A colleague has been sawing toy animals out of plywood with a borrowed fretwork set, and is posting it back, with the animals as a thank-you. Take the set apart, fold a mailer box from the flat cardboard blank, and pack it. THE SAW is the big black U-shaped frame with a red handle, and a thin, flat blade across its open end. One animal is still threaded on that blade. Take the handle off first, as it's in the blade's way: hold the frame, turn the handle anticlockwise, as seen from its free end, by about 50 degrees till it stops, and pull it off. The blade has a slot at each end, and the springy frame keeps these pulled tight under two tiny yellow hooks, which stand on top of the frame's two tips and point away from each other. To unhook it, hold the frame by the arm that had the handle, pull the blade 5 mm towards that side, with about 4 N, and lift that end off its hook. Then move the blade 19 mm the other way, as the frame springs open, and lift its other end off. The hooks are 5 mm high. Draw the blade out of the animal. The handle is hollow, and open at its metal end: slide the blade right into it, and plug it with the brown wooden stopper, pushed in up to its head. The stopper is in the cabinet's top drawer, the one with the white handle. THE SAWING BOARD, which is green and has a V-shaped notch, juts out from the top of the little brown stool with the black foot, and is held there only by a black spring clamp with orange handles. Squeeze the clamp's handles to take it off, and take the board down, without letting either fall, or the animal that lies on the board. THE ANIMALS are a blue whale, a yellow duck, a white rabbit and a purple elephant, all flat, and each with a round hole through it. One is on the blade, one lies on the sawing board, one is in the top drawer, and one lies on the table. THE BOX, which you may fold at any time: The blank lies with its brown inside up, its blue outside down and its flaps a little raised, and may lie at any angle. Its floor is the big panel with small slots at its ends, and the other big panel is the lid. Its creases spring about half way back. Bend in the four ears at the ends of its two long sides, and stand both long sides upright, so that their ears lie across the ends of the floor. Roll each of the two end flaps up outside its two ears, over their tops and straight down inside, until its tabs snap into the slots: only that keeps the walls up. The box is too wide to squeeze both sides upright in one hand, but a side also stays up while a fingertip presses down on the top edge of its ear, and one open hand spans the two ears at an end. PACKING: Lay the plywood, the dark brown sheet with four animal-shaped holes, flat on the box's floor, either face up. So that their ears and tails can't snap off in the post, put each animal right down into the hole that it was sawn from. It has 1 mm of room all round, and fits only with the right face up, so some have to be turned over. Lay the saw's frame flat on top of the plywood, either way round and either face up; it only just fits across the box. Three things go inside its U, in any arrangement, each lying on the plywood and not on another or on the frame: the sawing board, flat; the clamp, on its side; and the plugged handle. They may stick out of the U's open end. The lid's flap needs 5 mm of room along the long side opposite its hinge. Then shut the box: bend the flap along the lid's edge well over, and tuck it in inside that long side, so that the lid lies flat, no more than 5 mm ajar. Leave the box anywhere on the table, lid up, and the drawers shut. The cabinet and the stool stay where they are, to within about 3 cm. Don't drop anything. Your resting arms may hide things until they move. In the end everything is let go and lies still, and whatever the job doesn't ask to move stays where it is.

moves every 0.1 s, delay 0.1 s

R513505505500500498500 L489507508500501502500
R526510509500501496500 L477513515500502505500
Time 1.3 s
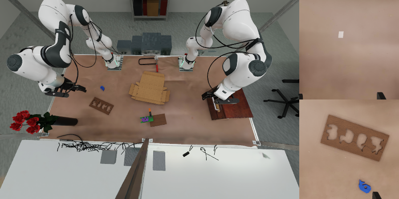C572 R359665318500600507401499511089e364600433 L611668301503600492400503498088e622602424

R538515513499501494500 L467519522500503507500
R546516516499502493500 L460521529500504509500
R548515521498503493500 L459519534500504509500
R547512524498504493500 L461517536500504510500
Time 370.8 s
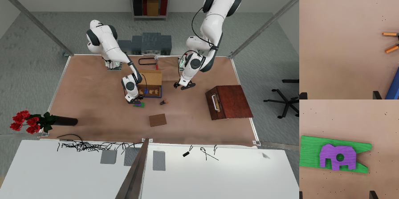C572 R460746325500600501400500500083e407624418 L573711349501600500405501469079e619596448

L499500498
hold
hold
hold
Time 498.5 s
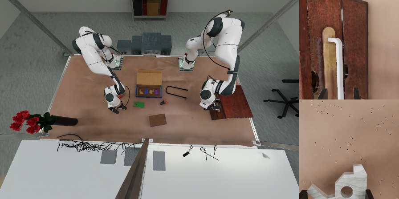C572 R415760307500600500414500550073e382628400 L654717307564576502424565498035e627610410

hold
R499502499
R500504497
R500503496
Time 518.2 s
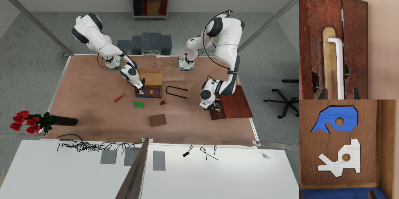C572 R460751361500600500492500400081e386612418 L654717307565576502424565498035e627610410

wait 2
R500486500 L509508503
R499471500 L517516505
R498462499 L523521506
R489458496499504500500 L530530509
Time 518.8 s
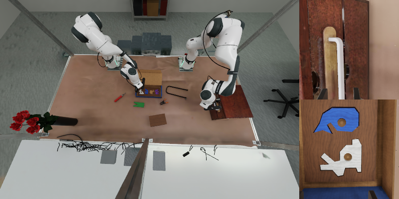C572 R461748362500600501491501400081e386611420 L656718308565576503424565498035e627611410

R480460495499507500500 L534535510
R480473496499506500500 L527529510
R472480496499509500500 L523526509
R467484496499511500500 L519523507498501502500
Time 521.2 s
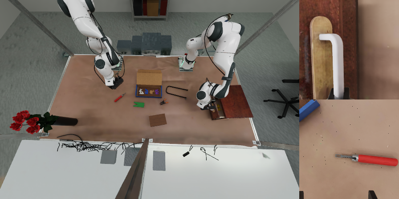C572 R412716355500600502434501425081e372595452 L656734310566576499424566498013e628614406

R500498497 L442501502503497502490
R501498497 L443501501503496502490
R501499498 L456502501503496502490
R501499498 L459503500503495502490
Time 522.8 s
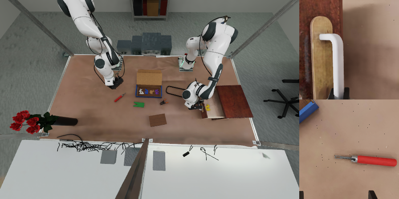C572 R413716354500600501433501426081e372595453 L628732310566575498425566499013e620616404

L480505500503496503490
L482505500503496503490
L483505500503496503490
L484505500503497502490
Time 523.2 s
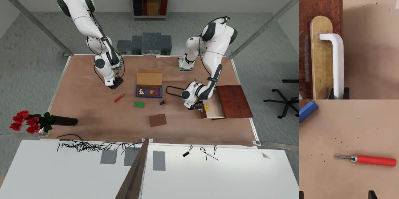C572 R413716354500600500433500426081e372595453 L627732310565576499424565498013e619616403

L488504500502498502490
L493503499
hold
L503499499
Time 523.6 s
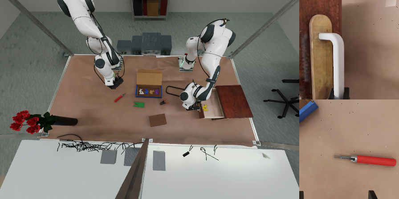C572 R413716354500600500433500426081e372595453 L622734310564577502423564498012e618618401

L504497499
L504497499
L504497499
L504497499
L504497499
L504497499
L504497499
L504497499
L503497500
L503497500
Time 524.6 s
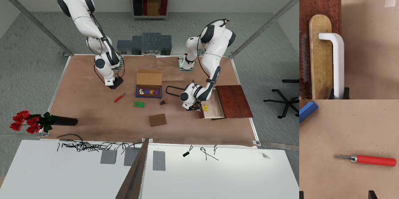C572 R413716354500600500433500426081e372595453 L623734310564577502423564497012e618618401

L502497501
L501497501
L501497501
L501497502
L501497502
L501497502
L501497502
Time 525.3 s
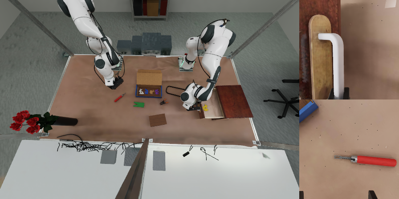C572 R413716354500600501433500426081e372595452 L623734309563577502423563498012e618618401

L501497501
L501497501
L501497501
L501497501
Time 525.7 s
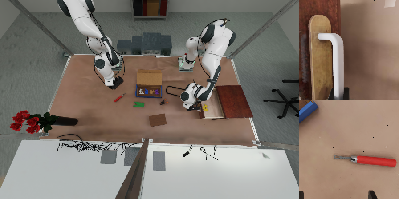C572 R413716354500600501433500426081e372595452 L623734310563577502423563498012e618618402

L501497500
L501497500
L501498500500500498522
L501499500500500498522
L501499500500500498522
L499503499500500499514
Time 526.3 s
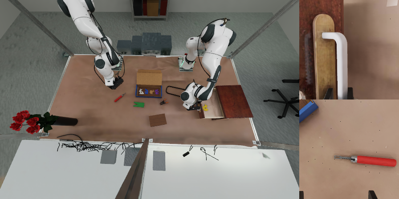C572 R413716354500600501433500426081e372595452 L623733310564577502423564498027e618617402

L498509500
L497515500
L488507500
L480496500
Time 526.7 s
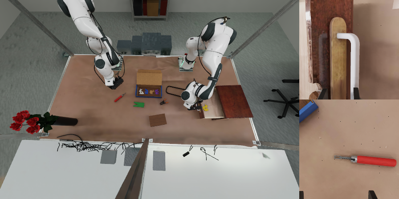C572 R413716354500600501433500426081e372595452 L624730310565576502424565497034e618616404

L476480499
L474465498
L481451497500500504500
L489444499501499506500
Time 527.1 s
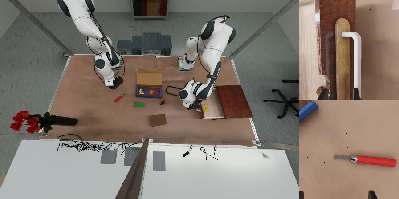C572 R413716354500600501433500426081e372595452 L620722310567575500425567498034e617614406

L507449502501498512540
L521457505501498518540
L536467507501498524540
L547475509500499528532
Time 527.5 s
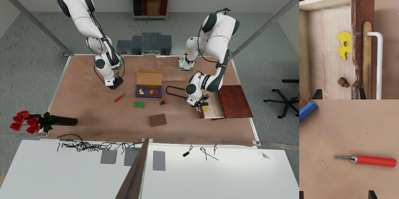C572 R413716354500600501433500426081e372595452 L624701311558582501418558498060e620607417

L551480510499499530520
L551480511499499530508
L549479510498499530500
L546478507498500530500
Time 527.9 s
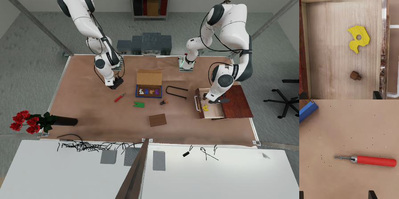C572 R413716354500600501433500426081e372595452 L640692314536593502407536498080e626601428

L545477504497500530500
L545477502497499529500
L529485496497499521500
L513493491499499513500
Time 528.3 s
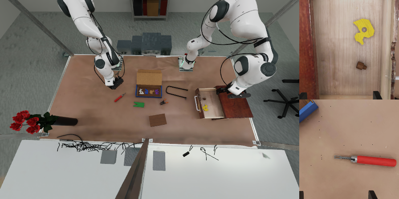C572 R413716354500600501433500426081e372595452 L659682320506600501400506498080e630598435

L497501487499500507500
L488505485500500505500
L488506485500500505500
L491506486500499505500
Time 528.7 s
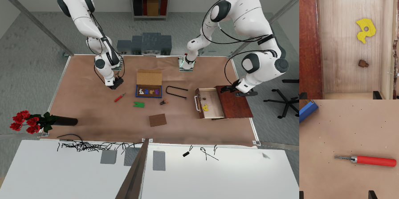C572 R413716354500600501433500426081e372595452 L659681320503600500400503498080e631598435

L495506487500499504500
L498505489
L500504492
L500502496
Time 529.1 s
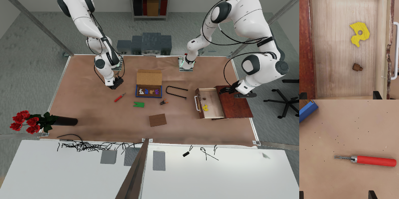C572 R413716354500600501433500426081e372595452 L658683317500600500400500497080e632599433

L500499499
L500498501
L500497503
L500498503
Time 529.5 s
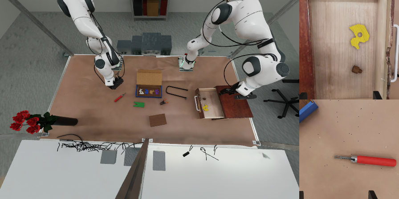C572 R413716354500600501433500426081e372595452 L658683316499600500400499497080e633600432

L500499503
L500499503
L500499503
L500499503
L500499503
L500499503
L500500503
L500501503
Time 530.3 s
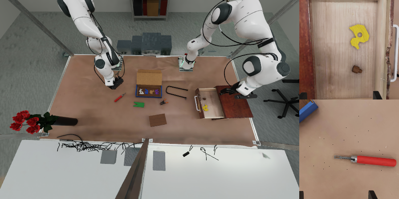C572 R413716354500600501433500426081e372595452 L658682316499600500400499497080e633600432

L500502502
L500502502
L500502501
hold
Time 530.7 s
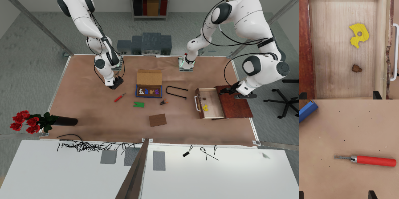C572 R413716354500600501433500426081e372595452 L657683317499600500400499497080e633599432

hold
hold
hold
hold
L499507495500508499460
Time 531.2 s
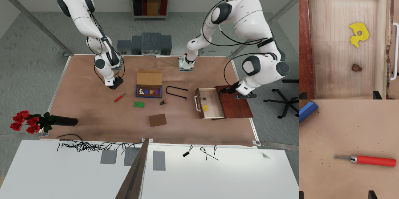C572 R413716354500600501433500426081e372595452 L657683317499600500400499497080e632599432

L497514492500516500460
L496520489500524499460
L496524487500527499460
L497526484501529499460
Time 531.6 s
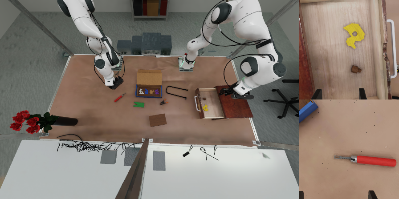C572 R413716354500600501433500426081e372595452 L656685316499600499401499511043e632599432

L498527483501529499461
L499527482501529498471
L500528482501529498486
L500527482501530497500
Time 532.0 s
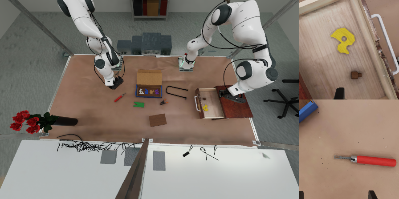C572 R413716354500600501433500426081e372595452 L653693312497600499409498541000e633601428

L500527483501530497500
L500527483501530497500
L500527483501530497500
L501527483501530497500
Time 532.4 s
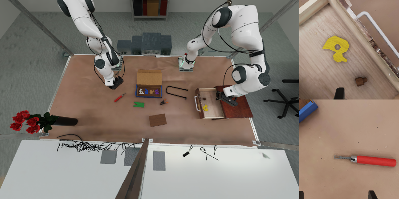C572 R413716354500600501433500426081e372595452 L651699309497600499424498565000e634603425

L501527482501530497500
L501527482501530497500
L501527481501530497500
L501528481501529497500
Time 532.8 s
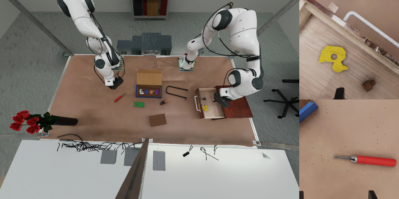C572 R413716354500600501433500426081e372595452 L649705306498600500443499582000e635604421

L501529481500528498500
L503535483500522498500
L505542486501516498500
L506549490501510498500
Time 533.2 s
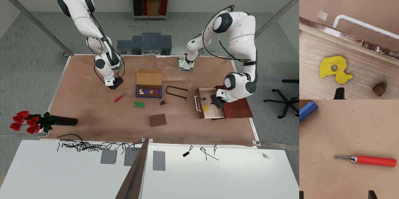C572 R413716354500600501433500426081e372595452 L647713303498600499464500593000e637607417

L506554492501507498500
L506543494501505498500
L506540495501504498500
L506537495501503498500
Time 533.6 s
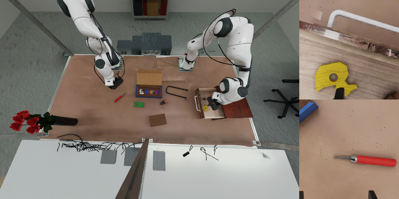C572 R413716354500600501433500426081e372595452 L647726302498600500469500595000e639610412

L506532496501503497500
L506529496501502497500
L507523496501502497500
L507518496500501497500
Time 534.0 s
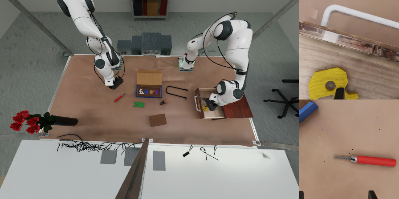C572 R413716354500600501433500426081e372595452 L647734302498600500470499596000e640613409

L507514496
L507513497500501497500
L507513497501501497500
L508513497501501497500
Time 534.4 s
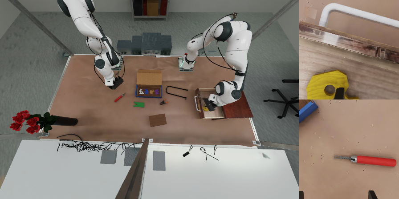C572 R413716354500600501433500426081e372595452 L647736302498600499471500596000e640614408

L508512496501501497500
L508511496501501497500
L510510496501500497500
L513509496501500497500
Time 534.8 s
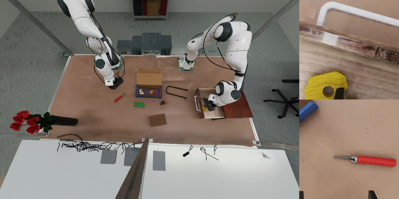C572 R413716354500600501433500426081e372595452 L647737302497600500471500596000e641614408

L516508496501501497500
L518508496500501497500
L518508495500501497500
L518508495501502497500
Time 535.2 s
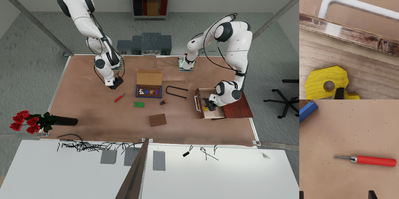C572 R413716354500600501433500426081e372595452 L649737302498600499470500595000e641614408

L517509496501502497500
L517509496501503498500
L517508495501503498500
L518508495501503498500
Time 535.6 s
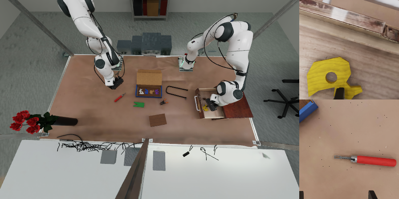C572 R413716354500600501433500426081e372595452 L652737303498600499469500595000e642614408

L517508495501503498500
L517508494501503498500
L514508493501503498500
L511508493501503498500
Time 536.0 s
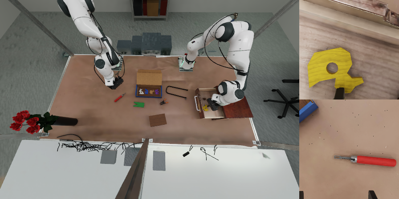C572 R413716354500600501433500426081e372595452 L655737303498600499469500595000e643614408

L509498492501503498500
L508488492501503498500
L508477492501501498540
L507469494502500498540
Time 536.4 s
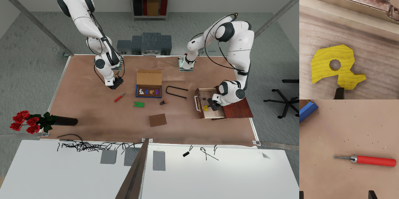C572 R413716354500600501433500426081e372595452 L656735302498600498469501595000e643613409

L506462496502494498540
L505459496502489499540
L503458495502483500540
L502458494502479500535
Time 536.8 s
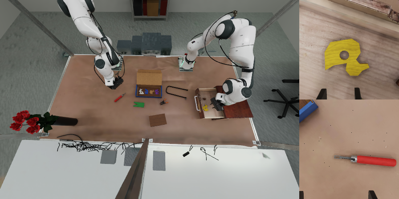C572 R413716354500600501433500426081e372595452 L658724301500600498461502592049e642611412

L501471494502484500523
L500484495502490500511
L498496496502495501500
L497502497502497501500
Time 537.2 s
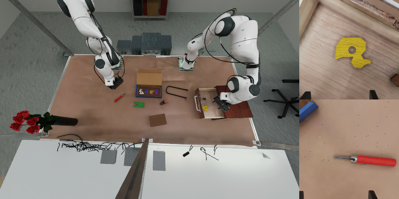C572 R413716354500600501433500426081e372595452 L659716300501600498451502587072e641609414

L497503497502498501500
L498503496
L500502495
L501502495
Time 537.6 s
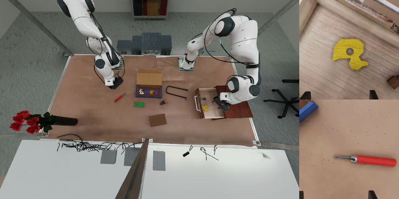C572 R413716354500600501433500426081e372595452 L658716301500600500449500586072e641610413

L502502496
L501502498
L501501499
hold
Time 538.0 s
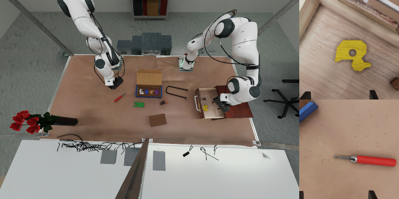C572 R413716354500600501433500426081e372595452 L658717299500600500449500586072e641611412

hold
L500498501
L500498502
L500499502
L500499502
L500499502
L500499502
L500499502
L500499502
L500499502
L500499502
L500499502
L500499502
L492507503500505500460
L484515505501509500460
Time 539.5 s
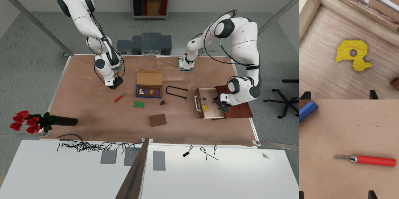C572 R413716354500600501433500426081e372595452 L658716299500600500449500586072e641611412

L478523506501513500460
L474528505500515500460
L479531502499513499460
L486533501498511499468
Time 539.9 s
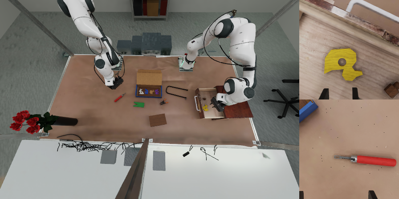C572 R413716354500600501433500426081e372595452 L651722302499600502459498591022e640611411

L494534499498508499478
L500534497499506498493
L503527496499505498500
L504524494499504498500
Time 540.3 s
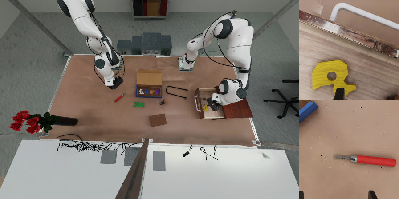C572 R413716354500600501433500426081e372595452 L649730303498600502462498593000e640612410

L504522493498504498500
L505517494498503498500
L505516494498503497500
L505516495499503497500
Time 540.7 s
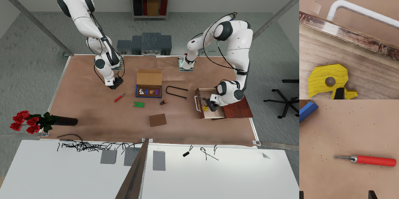C572 R413716354500600501433500426081e372595452 L648733302498600502463498593000e640613409

L506514495499503497500
L505514495499503498500
L505513495498502498500
L505513494498502498500
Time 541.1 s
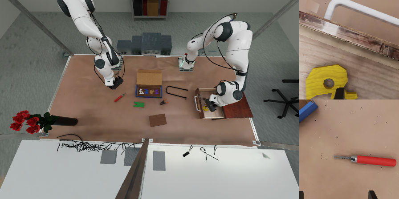C572 R413716354500600501433500426081e372595452 L648735303498600502464497593000e641614408

L505513495498502497500
L506513495498502497500
L506514495499502497500
L505514495499502497500
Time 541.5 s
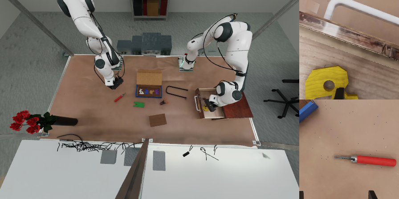C572 R413716354500600501433500426081e372595452 L648736302498600502464498593000e641614407

L505514495499502498500
L505512494498502498500
L505511494498502498500
L505509495498502497500
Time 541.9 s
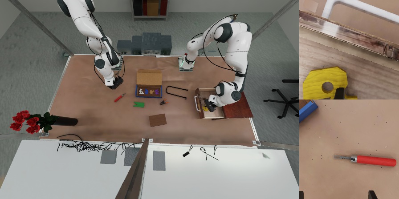C572 R413716354500600501433500426081e372595452 L648738303498600502464498593000e641615407

L505508495499502497500
L505508495499502497500
L505508495499502497500
L504508496
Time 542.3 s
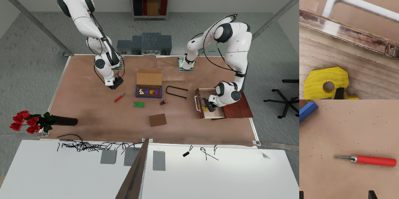C572 R413716354500600501433500426081e372595452 L649738302499600501465498594000e641615407

L502508497
L501508498
L501508499
L501508500
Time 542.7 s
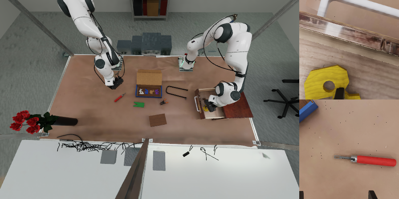C572 R413716354500600501433500426081e372595452 L650738301500600500466500594000e641615407

L501508500
L502508500
L504508500
L506508500
L508508500
L510508500
L511508500
L513508500
L514508500
L514508500
L514508500
